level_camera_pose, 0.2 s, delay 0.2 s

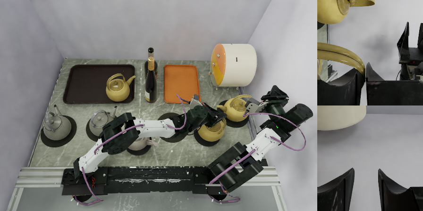R 503 635 470, -10 9 99, 0 -100 9, 34. L 316 738 405, 81 20 55, 16 -98 12, 5. Camera 925, 3 85 52, 100 -3 0
R626659368490509599500400509034 L579684351581520555516402512005

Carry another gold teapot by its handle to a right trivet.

L578689350581523554518403514000
